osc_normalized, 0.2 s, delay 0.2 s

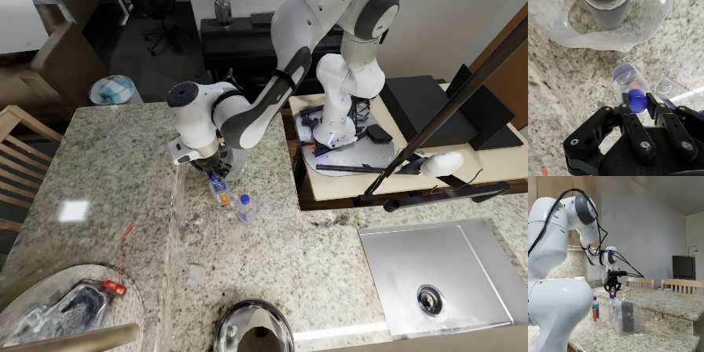R 301 -534 184, 1 1 -100, 42 91 1, 30. Camera 683 -424 823, -49 8 -87, 13 99 1

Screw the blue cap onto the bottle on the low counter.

[0.000, -0.002, -0.009, 0.006, 0.008, -0.617, 1.00]
